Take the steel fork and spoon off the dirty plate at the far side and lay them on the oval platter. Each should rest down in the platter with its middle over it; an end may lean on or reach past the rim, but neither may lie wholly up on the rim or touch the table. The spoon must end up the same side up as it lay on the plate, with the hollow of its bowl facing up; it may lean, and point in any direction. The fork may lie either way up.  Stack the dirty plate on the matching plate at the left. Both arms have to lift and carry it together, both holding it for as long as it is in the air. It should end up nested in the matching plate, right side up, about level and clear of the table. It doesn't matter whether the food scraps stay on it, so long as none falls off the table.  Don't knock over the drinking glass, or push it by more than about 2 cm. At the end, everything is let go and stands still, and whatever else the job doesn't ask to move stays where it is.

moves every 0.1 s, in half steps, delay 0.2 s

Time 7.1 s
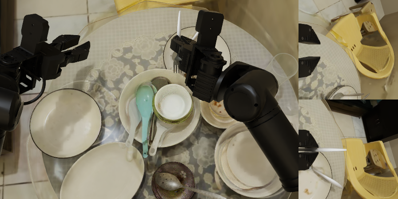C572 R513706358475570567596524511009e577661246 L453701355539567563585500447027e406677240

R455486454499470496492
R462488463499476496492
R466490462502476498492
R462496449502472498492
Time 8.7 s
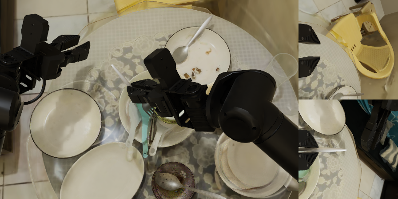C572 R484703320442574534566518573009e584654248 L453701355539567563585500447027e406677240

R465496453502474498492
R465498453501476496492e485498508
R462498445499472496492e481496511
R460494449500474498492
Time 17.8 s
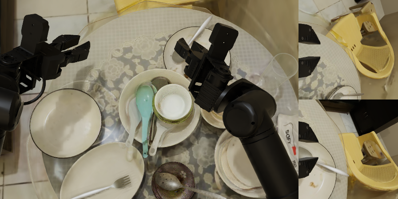C572 R526715362486564575593535487032e571672237 L453701355539567563585500447027e406677240

R516510514498512502500
R521506517500512502500
R523504519500512502500e502488514
R520504515500510502500e506486515
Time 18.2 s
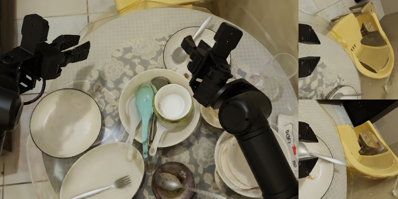C572 R529718365491565576591536480032e569671238 L453701355539567563585500447027e406677240

R516504512500508500500
R514506510500508500500
R510506511500506500500
R512504510500506500500
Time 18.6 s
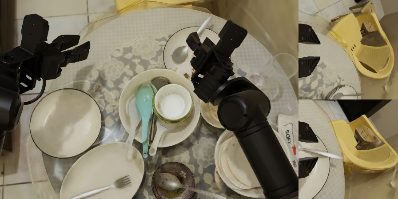C572 R533719368496564576589537473032e569670240 L453701355539567563585500447027e406677240

R511502508500506502500e508488511
R505498505e509490509
R507498503
hold
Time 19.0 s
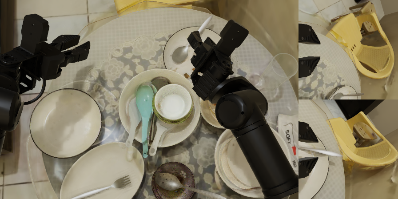C572 R535720369498564576587538470032e569669242 L453701355539567563585500447027e406677240

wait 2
R499510510
R496522517
R491530522500498500495
R489532524500498500495
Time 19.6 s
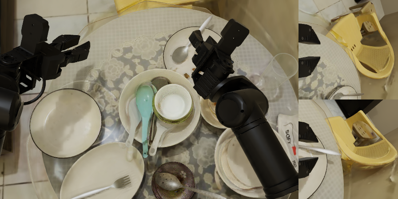C572 R535722370499564577587538470032e568668243 L453701355539567563585500447027e406677240

R493530521
R491524520e477476525
R492522517e479474525
R495518519
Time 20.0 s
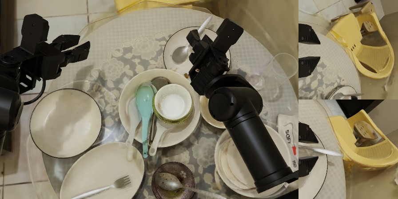C572 R534728375498564576587538470028e563665247 L453701355539567563585500447027e406677240

R495510511500498498472
R497502505500498500472
R498498500500500500481
R500502498498500500492
